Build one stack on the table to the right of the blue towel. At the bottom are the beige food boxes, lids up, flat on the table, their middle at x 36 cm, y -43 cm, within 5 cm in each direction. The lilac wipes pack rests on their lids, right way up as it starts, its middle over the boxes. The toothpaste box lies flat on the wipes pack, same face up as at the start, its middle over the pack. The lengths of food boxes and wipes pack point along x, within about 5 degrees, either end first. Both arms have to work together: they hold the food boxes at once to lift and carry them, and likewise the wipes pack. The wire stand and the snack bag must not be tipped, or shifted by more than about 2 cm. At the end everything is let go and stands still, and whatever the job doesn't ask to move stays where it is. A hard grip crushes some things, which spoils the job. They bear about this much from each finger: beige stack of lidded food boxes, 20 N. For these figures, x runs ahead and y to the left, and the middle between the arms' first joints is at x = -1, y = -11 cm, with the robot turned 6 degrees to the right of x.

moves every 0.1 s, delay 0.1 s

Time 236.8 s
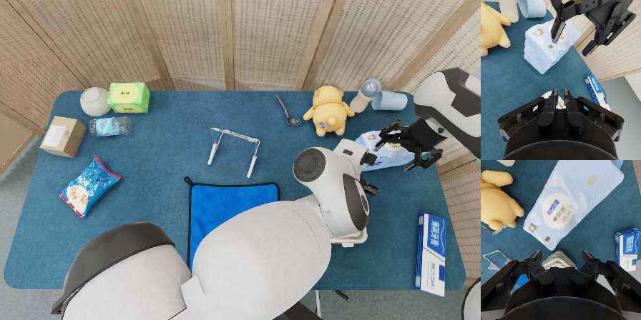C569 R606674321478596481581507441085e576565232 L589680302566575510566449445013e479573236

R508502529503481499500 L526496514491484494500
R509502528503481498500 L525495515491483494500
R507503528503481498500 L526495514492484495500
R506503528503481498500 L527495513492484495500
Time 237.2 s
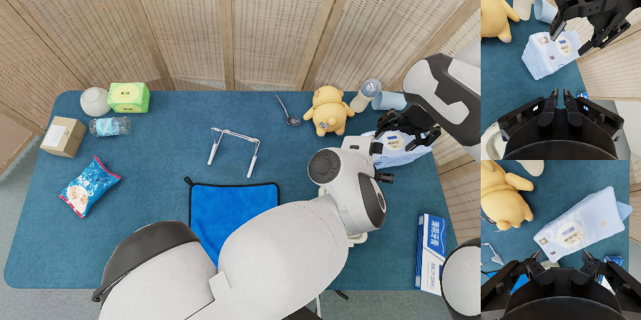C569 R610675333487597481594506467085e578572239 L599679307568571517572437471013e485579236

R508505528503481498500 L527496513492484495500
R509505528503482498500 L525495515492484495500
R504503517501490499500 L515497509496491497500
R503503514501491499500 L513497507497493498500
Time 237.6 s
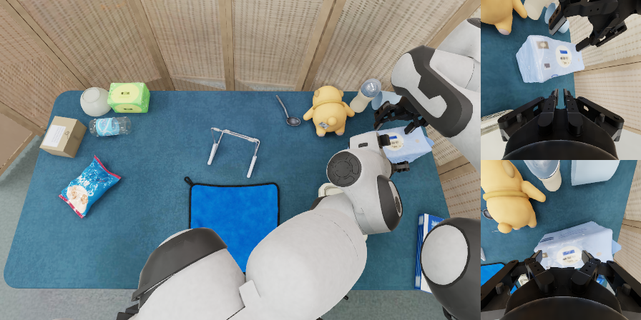C569 R613677343495598482599503489085e579580245 L609677312569569523572431492013e492586235

R504503514502489499500 L511497507495492497500
R503504518503489499500 L515495507496492497500
R502505512501493500500 L511498504498495498500
R502502509501494500500 L507498504499496500500
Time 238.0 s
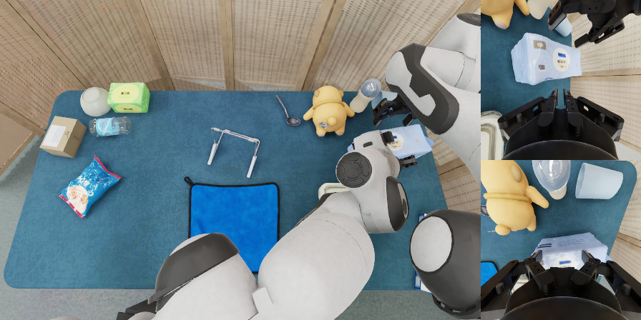C569 R614679348499599484600501503085e579584248 L613677314569567527569428504013e495590234

R502501508501494500500 L505497503498497499500
R501502508501495500500 L506497502499498499500
R501503508501495500500 L505498502499498499500
R501503508501495500500 L505499503499497499500
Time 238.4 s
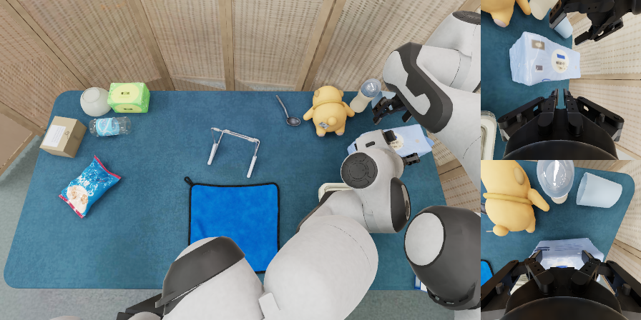C569 R616680351501599485599501511085e580587250 L614677315568567528568427509013e496592233

R500501505501497500500 L504498501
R500501504501498500500 L503498500
R501501504501497500500 L502498500
R500501504 L502498500
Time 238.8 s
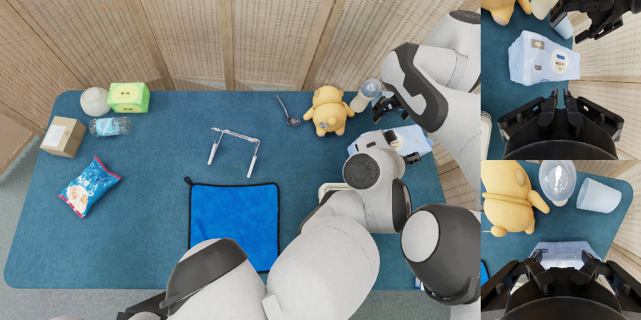C569 R616680353503599485599500515085e580588250 L615677316568567529567427511013e497593232

R499501502 L502498500
L501498500
hold
hold
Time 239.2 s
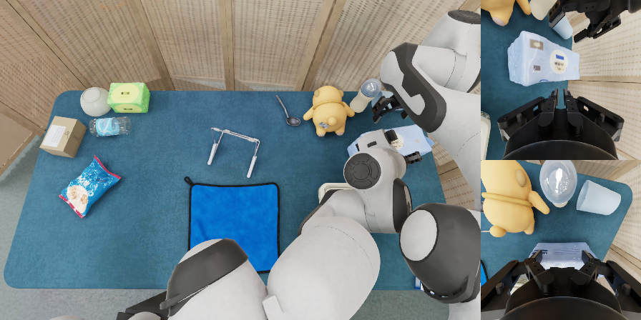C569 R616680353503599486599500516085e580589251 L616676315568567529568427510013e497594233

hold
R500503500 L501504501
R501507499 L501509501
R502515497 L501519503
R502521496 L501524504
R502521495 L502523506500499499500
R502517495500499500500 L502519506
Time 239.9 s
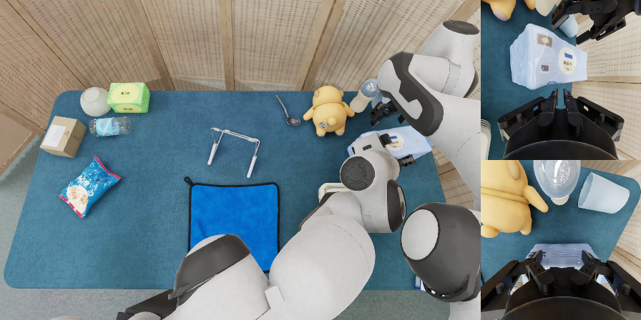C569 R617688351502599486599500516085e581589251 L616686317568568529568427511013e498599235

R502508493 L501509508
R502503491 L499504510
R502500488 L499499512
R502499488 L499499512
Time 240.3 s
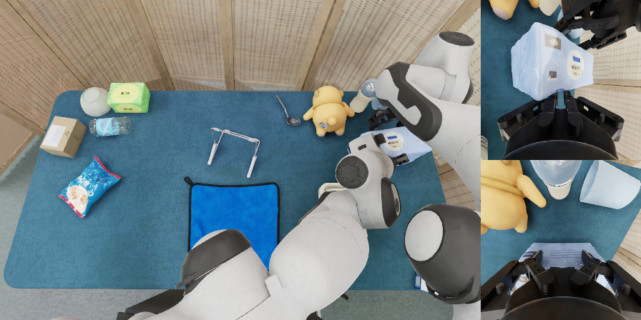C569 R617690349503599486599500516085e581588250 L616689320568567529567427511013e499603236

R501500489 L498499511
R501500489 L497499512
R500494489 L496491512
R500487489 L496484512
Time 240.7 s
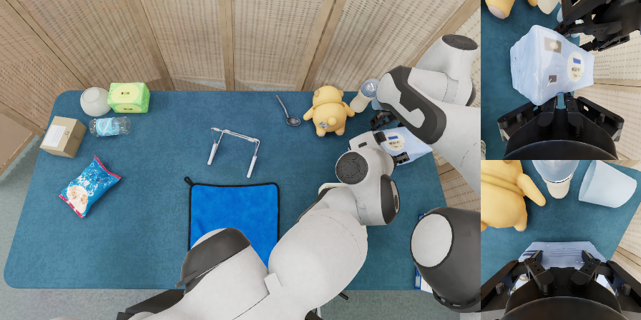C569 R618689348503599488599499516085e581584248 L616688320568568527568427511013e499602236

R500472489 L495467511
R499463488497500501500 L494456510
R499457489497500501500 L494449510
R499458489497500501500 L495449511
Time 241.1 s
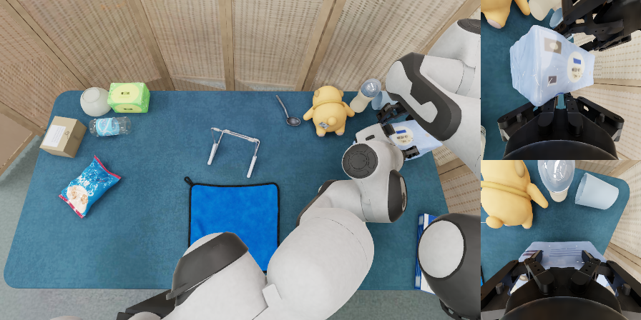C569 R618674348503599489599498517085e580580245 L616674320569568527567427511013e497595234

R500469490496500501500 L495459511
R500477490496500501500 L495467511
R500491490496500501500 L495482511502498500500
R500498490497500501500 L495489511502498500500
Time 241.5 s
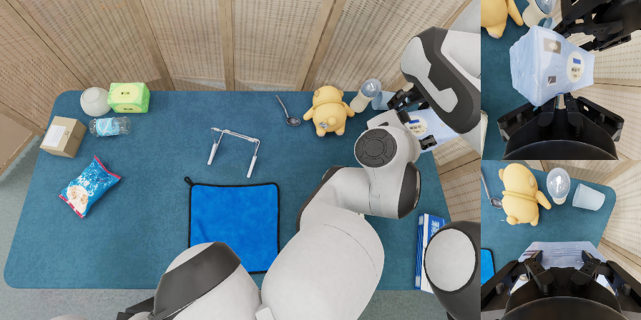C569 R618663348503599488599499517085e579577243 L616662320568568527568427512013e495589231

R501502490 L496493511502498500500
R501502491 L496493512503498499500
R501501491 L496493512503498499500
R501501491 L496493512503498499500
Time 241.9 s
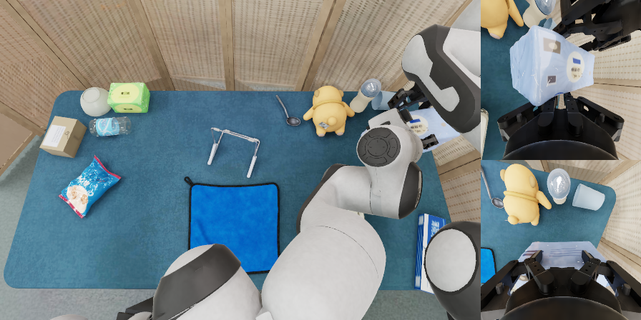C569 R618663348503599488599499517085e579577243 L616662320568568527568428512013e495588231

R501502491 L496494512
R501502491 L496494512
R501502491 L496494512
R501502491 L496494512
R500502488497502501500 L493494510502501499500
R499502485497504501500 L490494509502503499500
R495501479497509501500 L482493505502508499500
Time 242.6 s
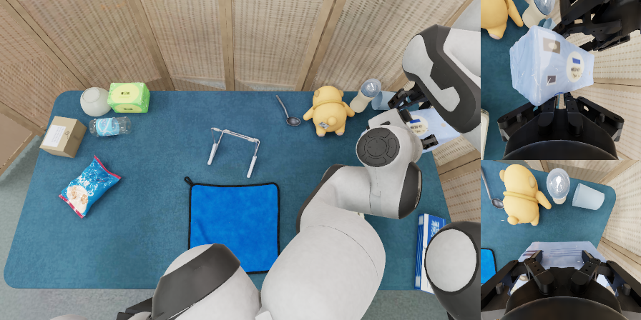C569 R618663347502599488599500514085e579576242 L615662319569569525569428510013e493586232

R492500475498513500500 L477493502502512499500
R489501469497517501500 L472493498502516498500
R488502467497519501500 L471494498502517498500
R486503466496520502500 L471494498502518498500
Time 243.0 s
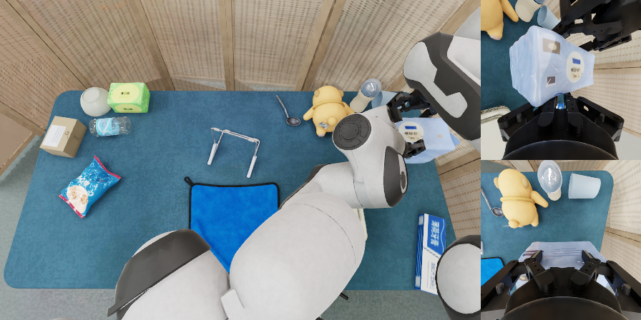C569 R615663340499599489599500490085e577570237 L606662314573568507569428493013e485579236

R485502465497520501500 L473494498502518499500
R484501465497519501500 L475493498502517498500
R484501464497519501500 L477493498502517498500
R482502464496519502500 L478494498502517498500
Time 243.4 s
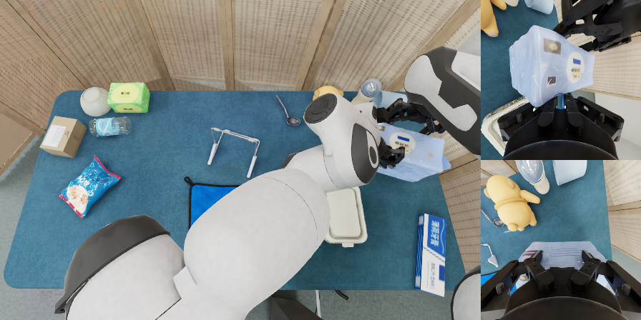C569 R611663331496599490592499461085e574563230 L595662308572568485563427473013e477573239

R481503464497519502500 L479494499502518498500
R480502464497519502500 L481494499502517498500
R480501464498519502500 L483493498502517498500
R479501464498519502500 L486493498502517498500
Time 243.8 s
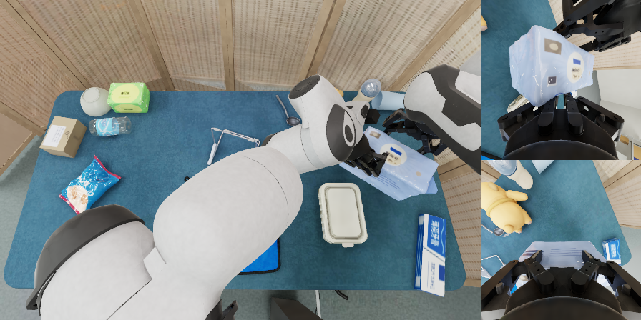C569 R606663320493599491576500435085e570557221 L584662303564568465553427456013e472572243

R478502464498519502500 L487494498502518498500
R477503465498519502500 L489494497501518498500
R477502466498519502500 L490494497501518497500
R476501466498519502500 L492494496501517497500
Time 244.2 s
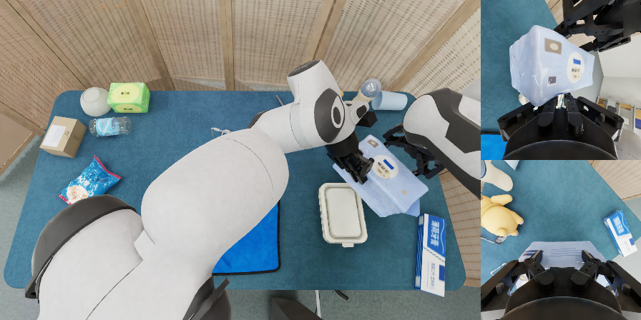C569 R601663308490599494554500416085e566551211 L575662299551568447538427443013e471574247

R475501466499518502500 L493494495501517497500
R474502467499519502500 L494495494501518497500
R473502467499519502500 L495495493501518497500
R472502469499519502500 L496495492501518497500
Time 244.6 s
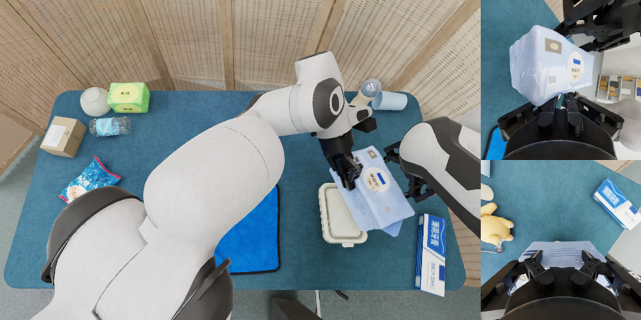C569 R595664296488599497527500404085e561547199 L567662294534568435520427435013e472578250

R473501471499517502500 L499495492501516497500
R479501481500510501500 L505494495500510497500
R480502486500508501500 L507496496500507497500
R480503486499509502500 L507497496500508497500
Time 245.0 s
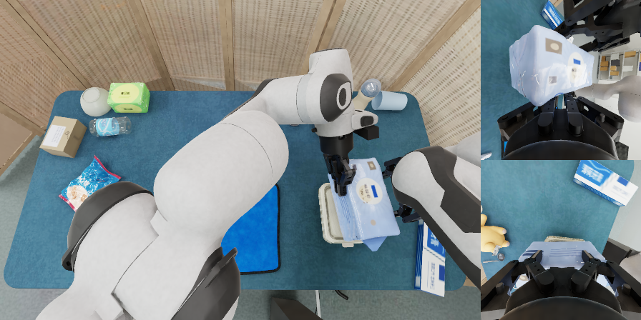C569 R590664288488599500507501400085e557546190 L562662292520568429507427432013e473583253

R480503486499508502500 L507496494500507497500
R484505492500504502500 L511499497500504497500
R485508496500502502500 L511503498500501496500
R486510496 L512504498500501496500
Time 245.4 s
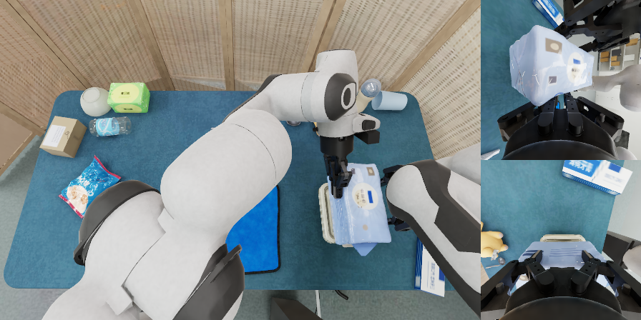C569 R587666284488599501498501400085e556545187 L560664290513567427501427432013e475585254

R487506498499501502500 L513501498500500496500
R488505499 L514500499501499497500
R488507500 L514501499501498497500
R489509500 L514503499501498497500
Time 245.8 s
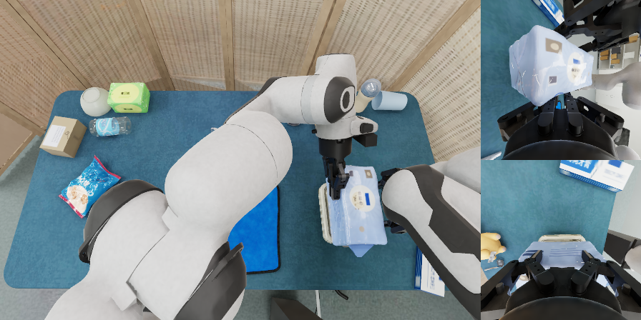C569 R587668283488599501497500400085e556545187 L560666290512568427500427432013e475586254

R488507500 L514502499500498497500
R488504500 L514499499500499496500
R488503500 L514498499500499496500
R488503500 L514498499500498497500
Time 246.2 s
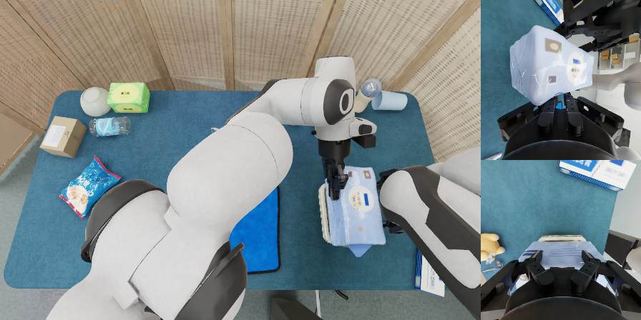C569 R587669283488599501497500400085e556545188 L560668290513568427499427432013e475586254

R488503499 L514498499500498497500
R488503499 L514498499500498497500
R488503499 L514498499500499497500
R488503499 L514498499500499497500
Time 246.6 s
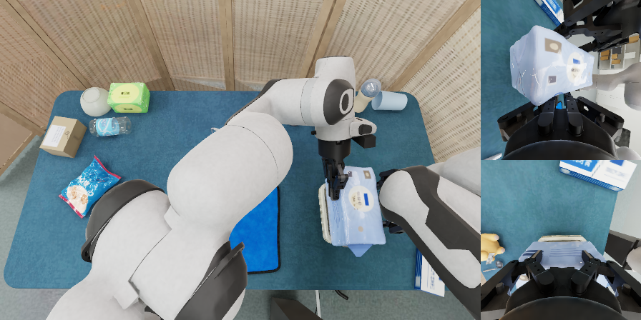C569 R587669283488599501497500400085e556545188 L560668290513568427500427432013e475587254

R488503499 L513498498500498497500
R488502499 L513498498501498496500
R488502499 L513498498501498496500
R488502499 L513498498500498497500
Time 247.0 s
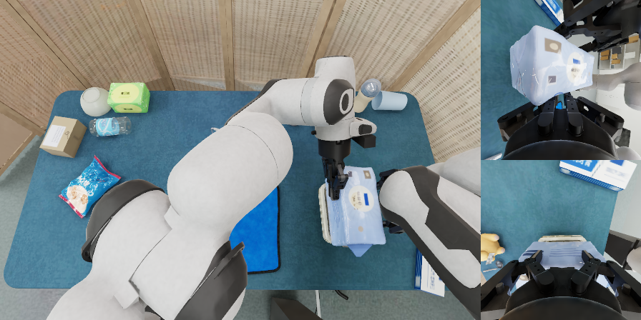C569 R587669283488599501497500400085e556545188 L560668290513568428499427432013e475587254

R488502499 L514498498500499497500
R488502499 L514498498500499497500
R488502499 L513498498500499497500
R488502499 L513498498500498497500
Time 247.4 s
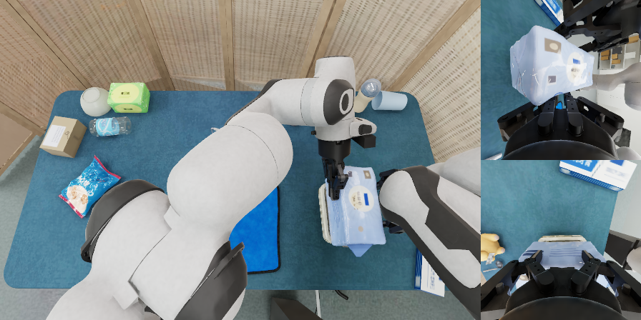C569 R587669283488599501497500400085e556545189 L560668290513568427500427432013e475586254

R488502499 L513498498500498497500
R493502499 L508498498500498497500
R498502499 L502498498500499497500
R511503499 L489497498500499497500
R524503498499498501500 L477496499
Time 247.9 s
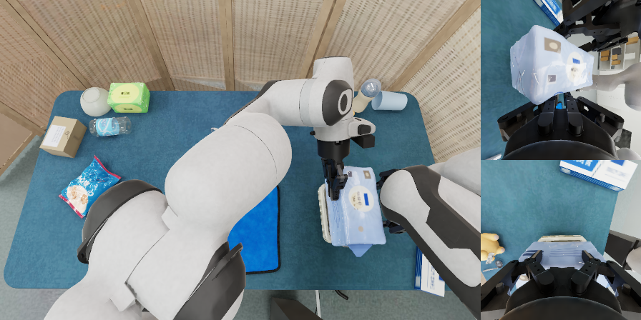C569 R588670283486599500498500400085e557546189 L559667290514568428499427432013e473584253

R531505496500494500500 L467493499
R527506494501491499500 L468491500
R521510491501488499500 L470489498
R521513489501485499500 L470489498
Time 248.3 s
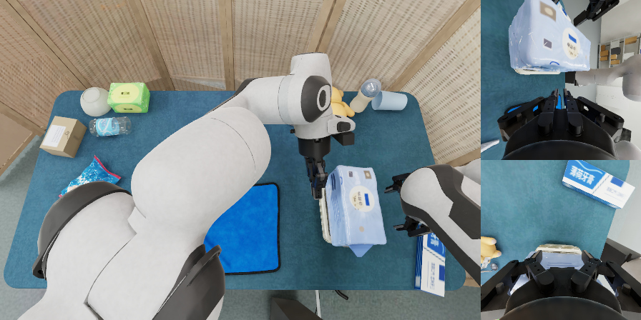C569 R600672280488599499511501401085e560546192 L545664290515567428499427432013e467575251

R522515487501484499500 L467488498500500498540
R523515487501484498500 L467488498500500498540
R523514487501484498500 L467488498500500499540
R523514487502483499500 L468489498500501499540
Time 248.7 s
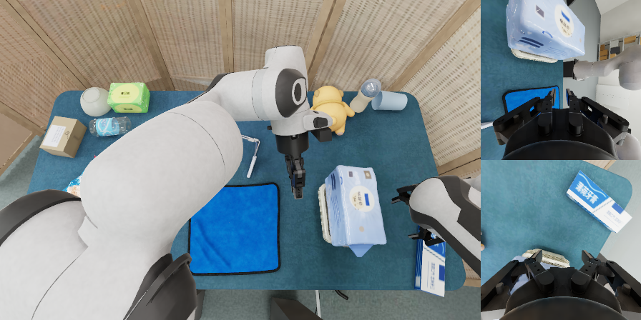C569 R609678274490600498535501406085e563547195 L531659291516567428500427432033e460568247

R524515487502483499500 L469489498500501499540
R524516485501482498500 L470489499500500499540
R525516485501481498500 L478491499501501499535
R525516486502481498500 L485494498501501499527
